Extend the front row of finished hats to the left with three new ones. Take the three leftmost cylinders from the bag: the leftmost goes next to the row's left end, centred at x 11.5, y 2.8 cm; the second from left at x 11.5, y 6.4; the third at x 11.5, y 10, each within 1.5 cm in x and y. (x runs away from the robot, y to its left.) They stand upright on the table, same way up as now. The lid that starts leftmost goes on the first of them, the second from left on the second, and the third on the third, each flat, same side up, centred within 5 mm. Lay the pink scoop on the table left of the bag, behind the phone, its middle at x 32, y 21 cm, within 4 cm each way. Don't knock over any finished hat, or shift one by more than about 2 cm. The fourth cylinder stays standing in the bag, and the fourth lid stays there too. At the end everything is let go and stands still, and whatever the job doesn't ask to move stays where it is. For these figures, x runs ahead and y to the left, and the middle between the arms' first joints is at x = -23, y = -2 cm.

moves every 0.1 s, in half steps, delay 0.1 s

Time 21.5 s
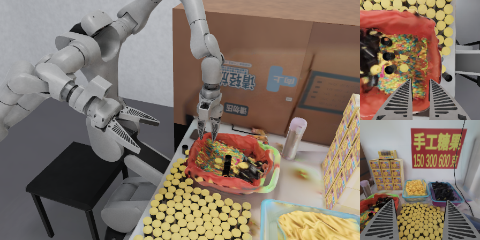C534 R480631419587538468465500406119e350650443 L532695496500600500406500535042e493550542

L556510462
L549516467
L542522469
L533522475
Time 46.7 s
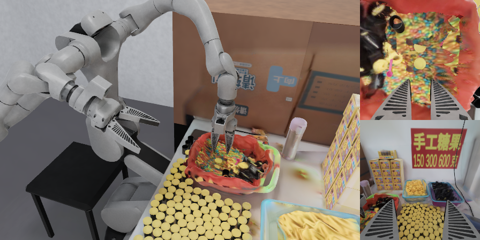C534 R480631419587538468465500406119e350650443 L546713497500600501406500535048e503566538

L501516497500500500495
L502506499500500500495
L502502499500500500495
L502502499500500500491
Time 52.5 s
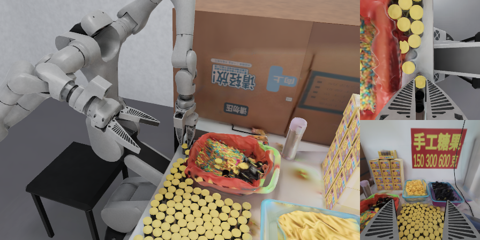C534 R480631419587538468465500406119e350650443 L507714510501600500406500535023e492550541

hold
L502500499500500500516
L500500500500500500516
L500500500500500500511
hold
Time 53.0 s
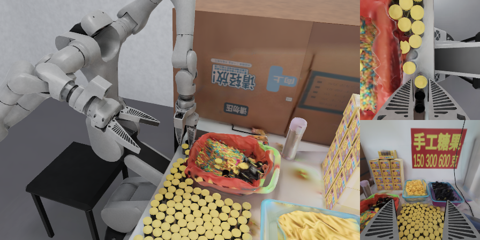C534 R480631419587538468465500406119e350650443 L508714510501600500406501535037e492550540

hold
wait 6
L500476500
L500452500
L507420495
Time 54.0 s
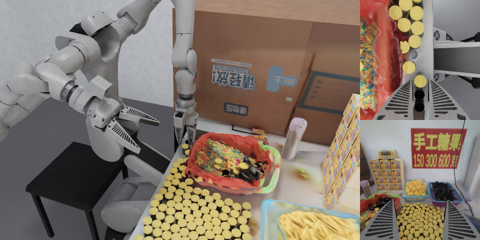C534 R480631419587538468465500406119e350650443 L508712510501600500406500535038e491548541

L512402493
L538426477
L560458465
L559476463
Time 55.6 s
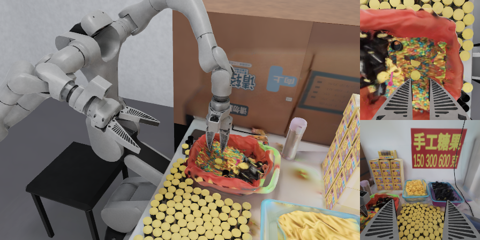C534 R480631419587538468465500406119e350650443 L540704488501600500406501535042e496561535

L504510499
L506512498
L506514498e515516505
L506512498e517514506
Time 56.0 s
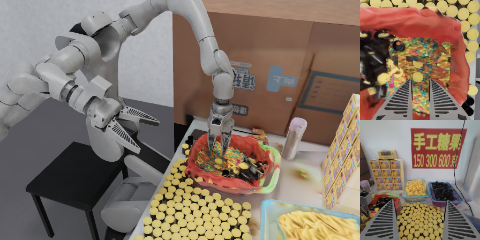C534 R480631419587538468465500406119e350650443 L541706487501600500406501535042e498564534

L504512500
L504510499
L503508497
L502504499
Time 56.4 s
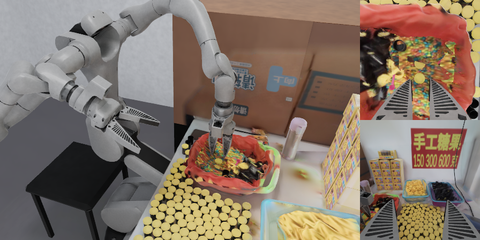C534 R480631419587538468465500406119e350650443 L542708486500600500406500535042e500566534

hold
hold
hold
L501514502
L503526501
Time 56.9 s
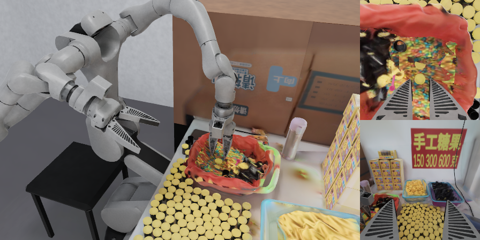C534 R480631419587538468465500406119e350650443 L543709486500600500406500534042e500567534

L501528502
L502522499
L501518497
L503518497
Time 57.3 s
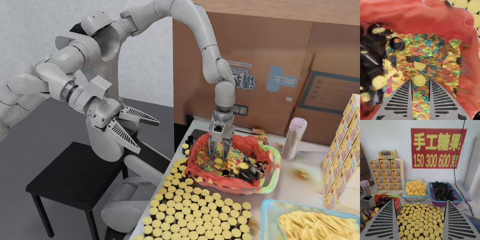C534 R480631419587538468465500406119e350650443 L542714487500600500406500534042e501570533

L501512497499500498495e511510507
L501504497499500498495e510504509
L501502502500500500491
L501500502500500500491
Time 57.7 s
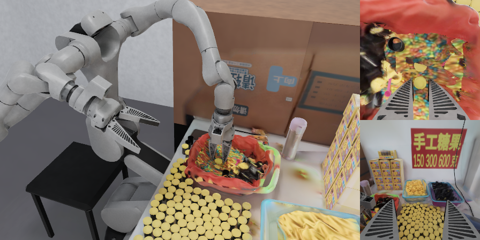C534 R480631419587538468465500406119e350650443 L543716486501600500406500535036e502572533

L500500500500500500491
L502498499500500500491
L502498499500500500491
L504500499500500500491
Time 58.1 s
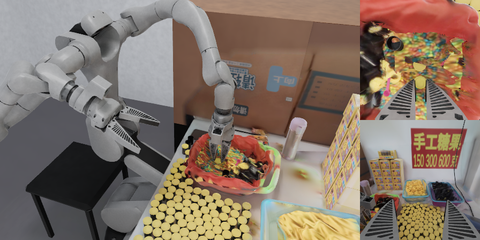C534 R480631419587538468465500406119e350650443 L543716487500600501406500535024e502572534

L499500498498500501495
L497500499500500500495
L497472499500500500495
L497444499500500500506
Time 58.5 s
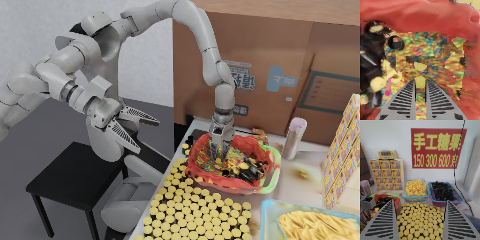C534 R480631419587538468465500406119e350650443 L543715487501600500406500535023e502571534

L483416517
L469404537
L469422542
L475446535
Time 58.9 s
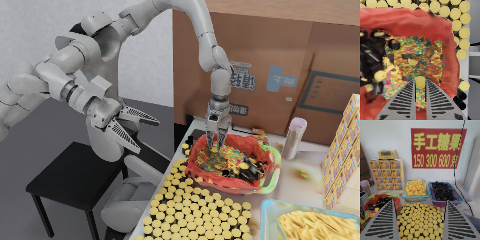C534 R480631419587538468465500406119e350650443 L537701491500600501406500535023e499559539

L486472520
L498486507
L501496502
hold
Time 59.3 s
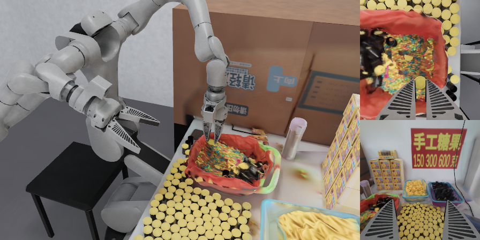C534 R480631419587538468465500406119e350650443 L535696494500600501406500535023e498553544

hold
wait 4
L495500504e499496503
L480502520e493484509
L460504542500504500500e484468519
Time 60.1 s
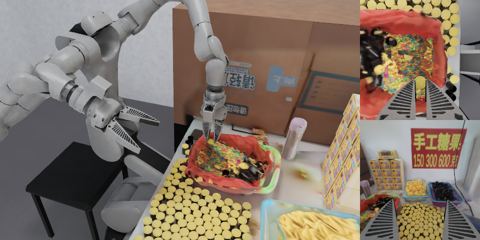C534 R480631419587538468465500406119e350650443 L534696495501600500406500535023e497551544

L444502561e476456526
L431500573e469450531
L425498579e466448534
L428498576500498500500e465454532
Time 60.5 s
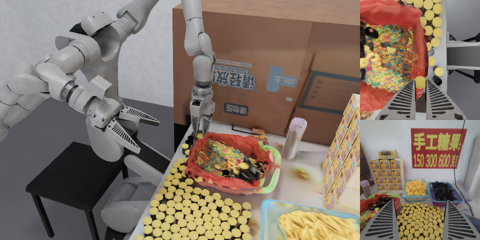C534 R480631419587538468465500406119e350650443 L522697508501600501407500536023e493544549

L440496563e470464528
L461496540e481476518
L484498514e490490508
hold
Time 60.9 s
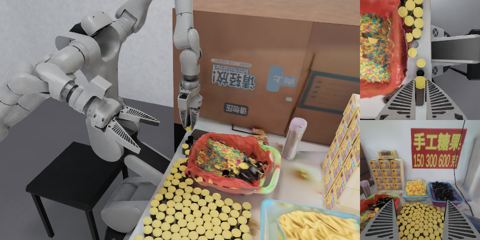C534 R480631419587538468465500406119e350650443 L512697519501600501406500535023e488538554

hold
hold
hold
hold
hold
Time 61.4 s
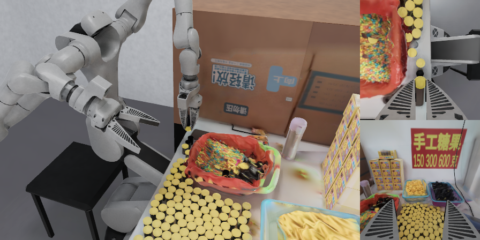C534 R480631419587538468465500406119e350650443 L511697519500600501406500535023e488538554

L500518500
L499538498
L496552500
L496550500
L496542500
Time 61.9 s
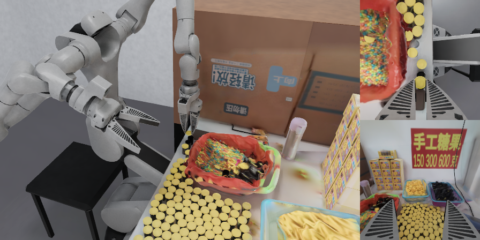C534 R480631419587538468465500406119e350650443 L512704519501600500406501535023e491541551

L496534500
L496528500
L496524500
L497520499
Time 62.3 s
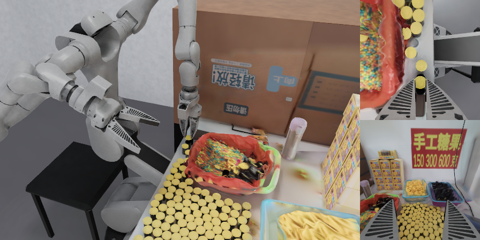C534 R480631419587538468465500406119e350650443 L512709519501600500406501535023e494545549

L498514501
L498514501
L500514500
L499516498
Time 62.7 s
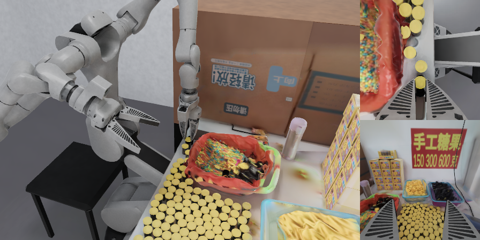C534 R480631419587538468465500406119e350650443 L511712519501600501406500535023e495547547

L499514498
L498508501
hold
hold
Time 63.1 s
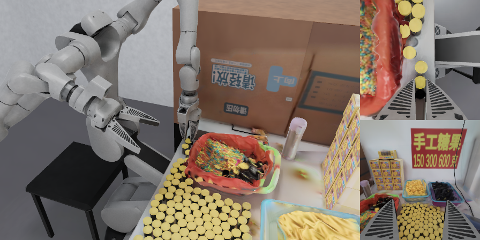C534 R480631419587538468465500406119e350650443 L511714519501600501406500535023e496549547

hold
L500502500500500500516
L500502500500500500516
L500502500500500500511
hold
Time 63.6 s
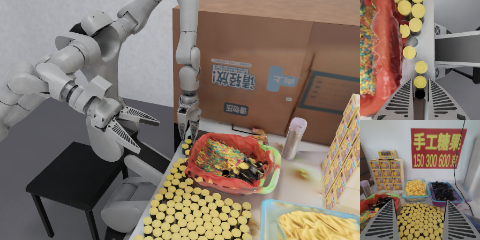C534 R480631419587538468465500406119e350650443 L511714519501600501406500535037e496549547

hold
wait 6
L500472500
L500444500
L507412489
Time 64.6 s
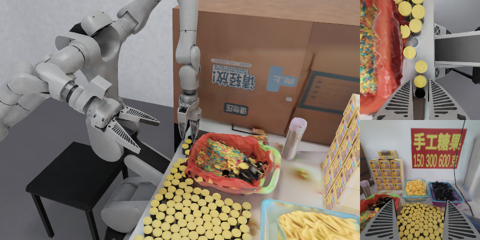C534 R480631419587538468465500406119e350650443 L511711519501600501406500535038e495547547

L515394477
L533426456
L545466443
L542490440
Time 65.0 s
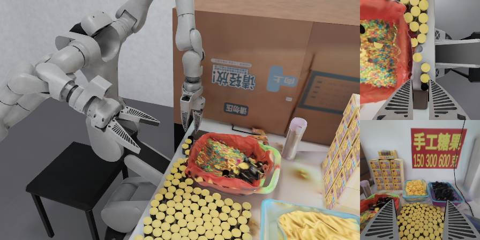C534 R480631419587538468465500406119e350650443 L515696512501600500406501535038e488539550

L523498464
L523500464
L529500451
L537500439
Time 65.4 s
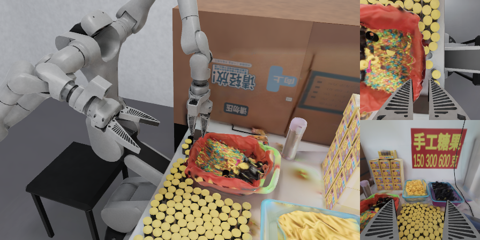C534 R480631419587538468465500406119e350650443 L522695503501600500406501535038e488543545

L522502462
L520508463501500502505
L529512451501500502505
L535514440
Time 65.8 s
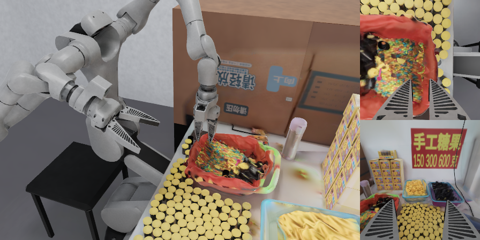C534 R480631419587538468465500406119e350650443 L528696493501600500406501535041e490549539

L521512464
L517524472e523540487
L519534471e529548487
L515536471
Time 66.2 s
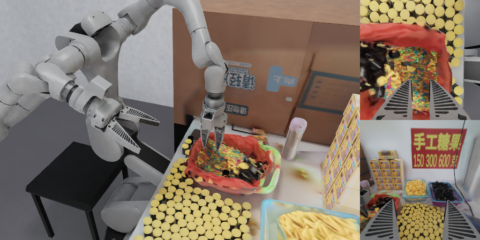C534 R480631419587538468465500406119e350650443 L534699484501600500406501535042e492557533

L511530477
L506524481
L507522489
L504518492e518526502
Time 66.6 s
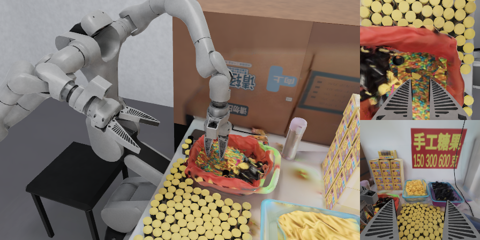C534 R480631419587538468465500406119e350650443 L537704478501600499406501535042e495565530

L502516495e521522505
L500514500
L502510499
L500508496
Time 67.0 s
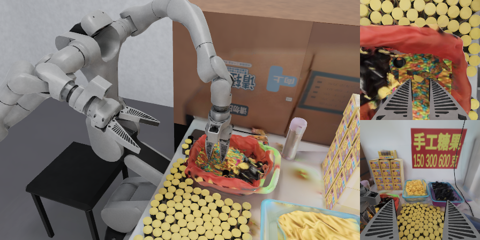C534 R480631419587538468465500406119e350650443 L538707477501600500406501535042e497569530

L500510496
L501510497e514516503
L500506500e514512508
L498504505
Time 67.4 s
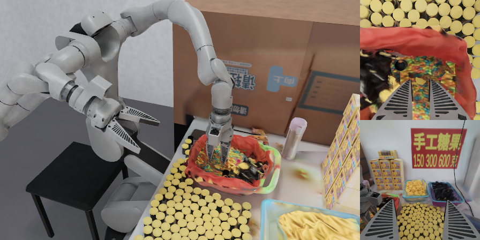C534 R480631419587538468465500406119e350650443 L539709475501600500407501536042e498572529

L497500503
hold
hold
hold
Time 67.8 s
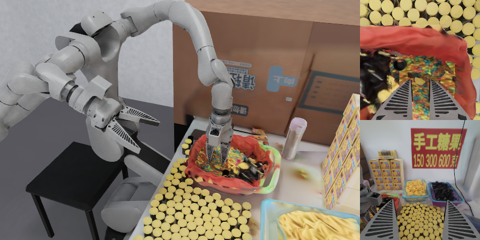C534 R480631419587538468465500406119e350650443 L539709476501600500406501535042e499572530

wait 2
L502512499
L502526499
L500528500
L500524500
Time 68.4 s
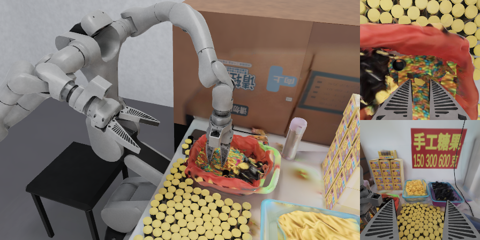C534 R480631419587538468465500406119e350650443 L539712476500600500406500534042e500574530

L501520497
L501520497e513518506
L502514499499502498495e514514508
L501508504500498500495
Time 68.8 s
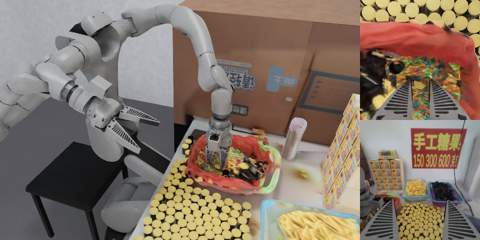C534 R480631419587538468465500406119e350650443 L538715475500600500406500535041e501577529

L503502503500500500491
L502502499500500500491
L500502500500500500491
L497502499500500500491
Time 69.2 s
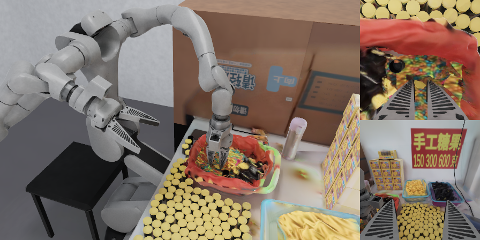C534 R480631419587538468465500406119e350650443 L539716476500600500406500535028e502577530

L499500498500500500491
L500500500500500500491
L500500500500500500495
L498500501500500500495
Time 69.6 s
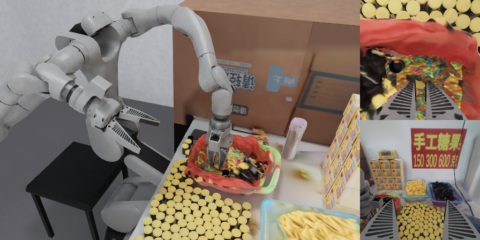C534 R480631419587538468465500406119e350650443 L539716476500600500406500535023e502577530

L498480501500500500495
L500462500500500500506
L497434510
L491418522
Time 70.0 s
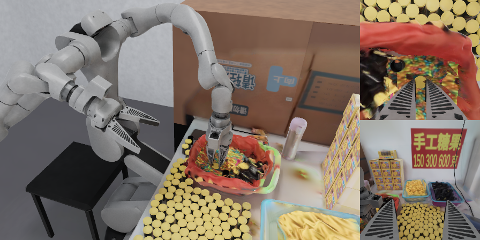C534 R480631419587538468465500406119e350650443 L538711476500600500406500535023e501574532

L484422544
L480436561
L488460547
L498476522
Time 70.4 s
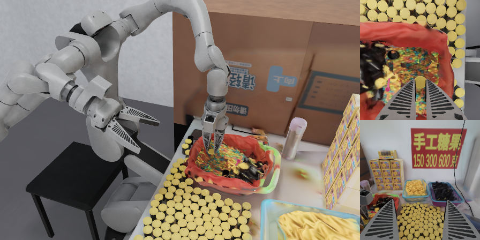C534 R480631419587538468465500406119e350650443 L534700485500600501406500535023e501561539

L499486509
L496488508
L497488510
L497488510
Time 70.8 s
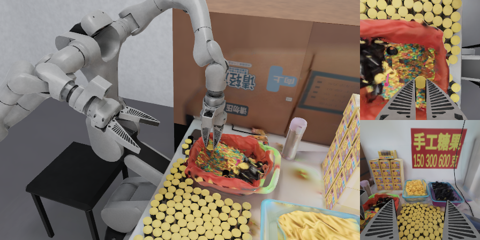C534 R480631419587538468465500406119e350650443 L533697488500600500406500535023e501558543

L500492504
L503494501
L502496499
L502496499
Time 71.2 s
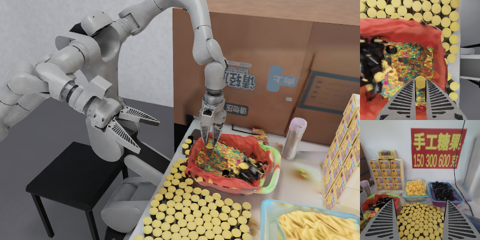C534 R480631419587538468465500406119e350650443 L533697489500600500406500535023e501557544

L502496499
L502496499
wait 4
L499500509e499496503
L497502531501504497500e494482513
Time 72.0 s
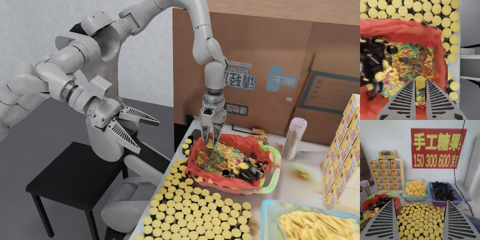C534 R480631419587538468465500406119e350650443 L533696489500600500406500535023e501556545

L491504563503506497500e488466524
L479502587503506497500e482452537
L466500604e474442546
L451498610e468438552
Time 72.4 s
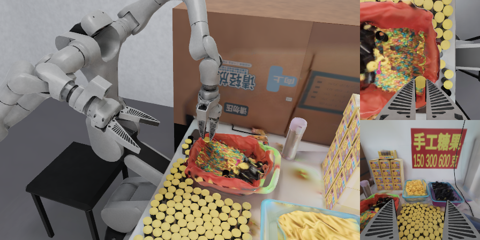C534 R480631419587538468465500406119e350650443 L530698503502600503407501537023e498549549

L441494605498500501500e466442553
L435494590495496504500e468450550
L442494567495494504500e473462542
L460494536e480476527
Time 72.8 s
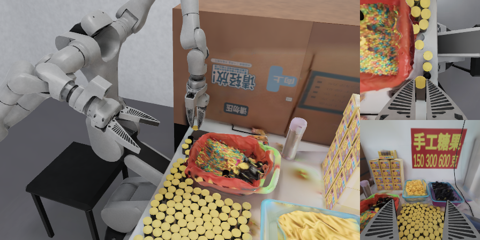C534 R480631419587538468465500406119e350650443 L518698524501600502407500536023e493539559

L484496514e490488512
L497498503
hold
hold
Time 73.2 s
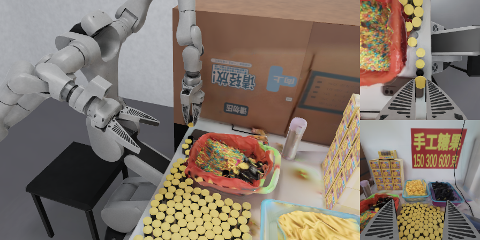C534 R480631419587538468465500406119e350650443 L515697527501600501406500535023e491537561

hold
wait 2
L499520498
L499538498
L497550499
